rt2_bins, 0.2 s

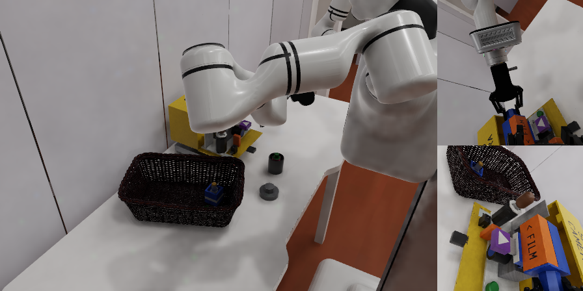R 433 -148 144, 56 63 -54, 70 -2 71, 28. L 313 -22 218, 40 -72 -57, -58 28 -77, 56. Camera -50 783 731, 42 -70 -58, -86 -51 0

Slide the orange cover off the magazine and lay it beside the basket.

0 128 125 128 128 128 128 255 128 128 128 128 128 128 24
